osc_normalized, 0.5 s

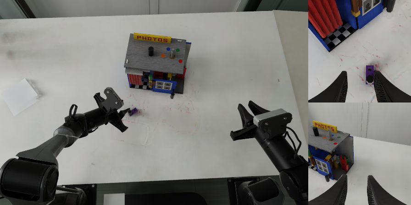R 223 -231 304, 89 25 -38, 27 -96 -1, 25. L 310 136 92, 50 -53 -69, -78 -62 -9, 33. Camera 4 38 957, 35 -2 -94, -3 -100 1

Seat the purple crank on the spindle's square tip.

[0.000, 0.000, 0.000, 0.000, 0.000, 0.000, 0.50, -0.060, 0.043, -0.099, -0.026, 0.054, -0.039, 0.34]
